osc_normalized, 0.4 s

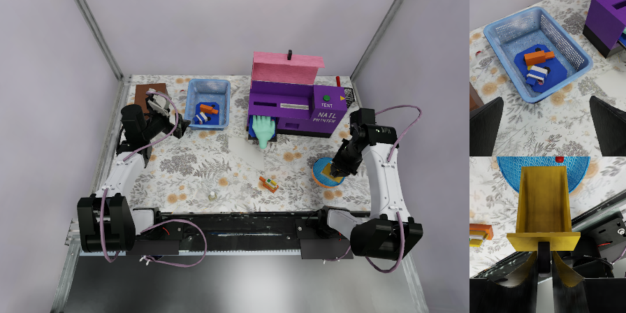R 154 -317 178, 18 -8 -98, -59 -81 -4, 12. L 360 224 211, 81 -55 -21, -56 -83 0, 92. Camera -193 41 940, 47 -2 -88, -1 -100 2

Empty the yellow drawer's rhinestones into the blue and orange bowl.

[0.149, -0.131, 0.029, 0.232, 0.248, -0.092, 1.00, 0.000, 0.000, 0.000, 0.000, 0.000, 0.000, -1.00]
